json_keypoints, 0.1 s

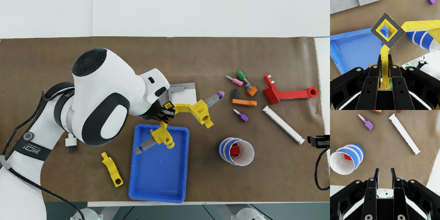R 431 -455 307, 0 0 -100, 8 -100 0, 25. L 497 5 253, -25 -38 -89, -13 -90 42, 11. Camera 459 2 858, 12 0 -99, -1 -100 0
{"right": {"points": [430.2, -454.4, 427.5, 428.7, -432.1, 307.4, 432.3, -477.5, 307.6]}, "left": {"points": [526.7, 50.8, 359.9, 494.6, -8.7, 259.5, 498.8, 19.4, 246.4]}}

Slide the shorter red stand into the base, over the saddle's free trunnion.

{"right": {"points": [430.2, -454.4, 427.5, 428.7, -432.0, 307.4, 432.3, -477.5, 307.6]}, "left": {"points": [552.7, 16.6, 341.6, 540.1, -22.8, 228.5, 549.2, -5.7, 223.3]}}
